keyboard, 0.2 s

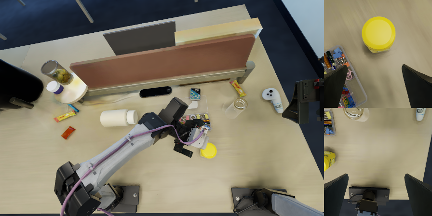R 337 399 126, -3 89 46, 100 2 4, 87. L 50 578 74, 74 59 -32, -41 3 -91, 86. Camera 715, -14 92 37, 99 15 0

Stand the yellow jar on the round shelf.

R> x1 L> d6 f8 s4
